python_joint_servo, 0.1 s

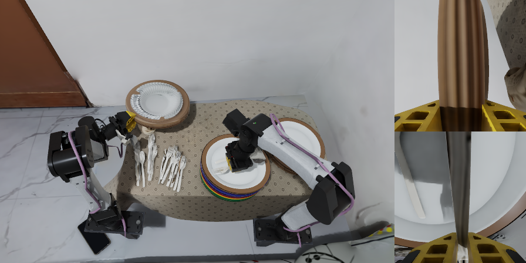R joints 40 88 75 -75 -13 110, 185 -106 161, -12 20 -97, -94 -35 5, 8. L joints 20 104 30 63 66 99, 381 288 138, 69 -72 -8, -7 4 -100, 29. Camera -159 19 965, 51 1 -86, 5 -100 2
right.servo_j([0.696, 1.538, 1.308, -1.303, -0.231, 1.922])
right.gripper.move(0.008)
left.servo_j([0.344, 1.819, 0.529, 1.094, 1.145, 1.731])
left.gripper.move(0.029)

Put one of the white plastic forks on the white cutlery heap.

right.servo_j([0.764, 1.622, 1.427, -1.290, -0.220, 1.939])
right.gripper.move(0.001)
left.gripper.move(0.000)
